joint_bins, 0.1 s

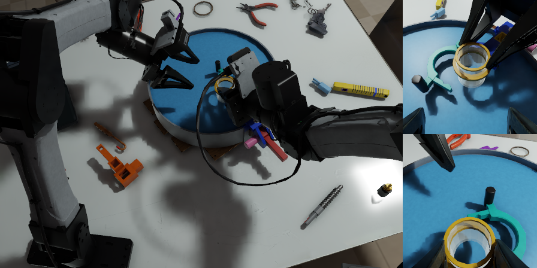R joints 45 105 49 29 2 1, 353 43 108, 65 61 -45, 68 -73 0, 39. L joints -5 116 84 -54 57 85, 374 128 126, -3 -84 -55, -100 3 1, 65. Camera -88 -1 737, 46 12 -88, 13 -99 -7

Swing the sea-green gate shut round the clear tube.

128 127 125 130 128 128 71 128 128 128 128 128 128 170
